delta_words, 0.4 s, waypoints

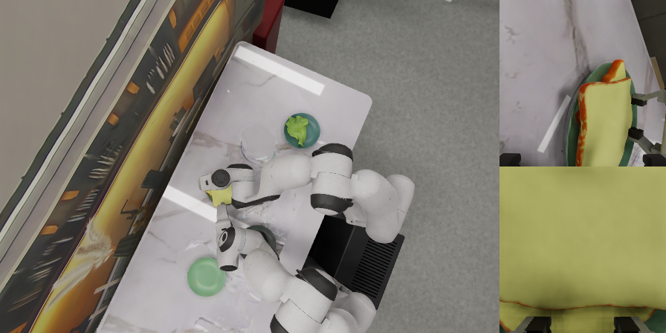R -139 1317 68, -11 99 2, -97 -11 -22, 40. L -114 1299 -73, -11 67 74, -12 -74 66, 78. Camera 1361, 0 99 10, 100 0 0

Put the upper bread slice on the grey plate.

R left 2 down 3 near 14 tipnear 1 ccw 1 tipright 1 open 1 L right 4 up 5 near 6 tipaway 2 ccw 1 tipleft 1
